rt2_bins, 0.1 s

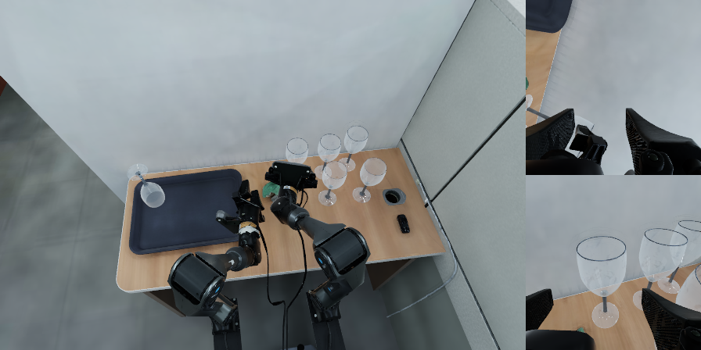R 398 -115 175, 88 -28 -38, -31 -95 -1, 99. L 327 37 188, 99 -10 -8, 12 44 89, 55. Camera -173 26 1047, 54 -4 -84, -11 -99 -3

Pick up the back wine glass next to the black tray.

0 128 128 128 128 128 128 0 128 129 128 128 128 128 111
